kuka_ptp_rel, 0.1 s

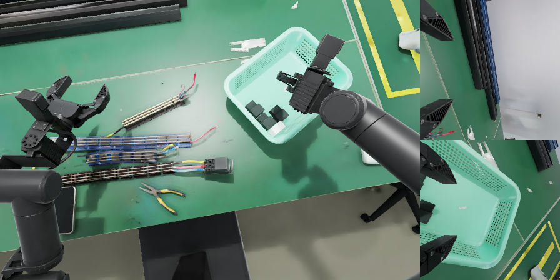R joints -79 -79 98 -99 -129 11 -53, 507 -509 157, 46 -33 -82, -58 -81 0, 98. L joints -9 12 -8 -116 9 44 -13, 599 134 221, 88 -37 -29, -39 -92 -1, 108. Camera 234 -161 808, 20 -4 -98, -17 -99 0

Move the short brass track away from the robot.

R: GRIP(97.9)
L: PTP_REL {A1 -4.69, A2 1.53, A3 -5.24, A4 2.71, A5 -0.54, A6 1.59, A7 -4.23}
